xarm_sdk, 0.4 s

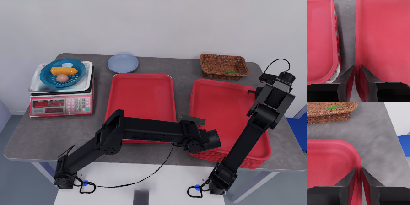R 434 -579 107, 62 -11 -78, -18 -98 0, 12. L 195 -199 111, 73 -13 -67, -17 -98 1, 12. Camera -273 -23 840, 65 -1 -76, 3 -100 4
right.set_servo_cartesian([433.6, -579.5, 107.3, -179.7, -38.7, -10.3])
right.set_gripper_position(113)
left.set_servo_cartesian([194.7, -198.7, 110.8, 179.5, -47.7, -9.6])
left.set_gripper_position(116)

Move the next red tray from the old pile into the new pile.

right.set_servo_cartesian([437.3, -577.6, 106.2, -179.9, -39.6, -9.4])
right.set_gripper_position(0)
left.set_servo_cartesian([196.9, -198.2, 104.8, 180.6, -48.9, -10.0])
left.set_gripper_position(0)
